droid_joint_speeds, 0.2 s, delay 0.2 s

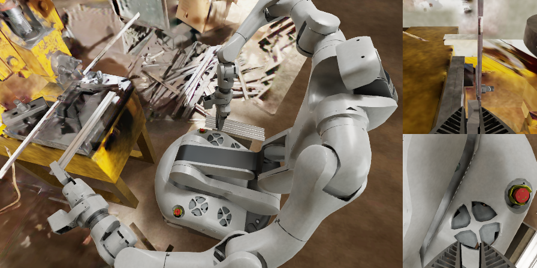R joints 9 -73 -129 -125 115 -45 -30, 312 -207 -273, 0 18 -98, 45 -88 -16, 21. L joints 61 43 10 -65 -132 38 -2, 766 296 22, 88 -47 -1, 1 -1 100, 15. Camera 236 479 656, 14 -55 -82, -97 -24 0

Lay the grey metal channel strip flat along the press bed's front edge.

[-0.29, -0.20, -0.16, 0.08, 0.19, 0.66, -0.39, 0.82, 0.00, -0.01, 0.00, 0.01, 0.01, 0.00, 0.00, 1.00]
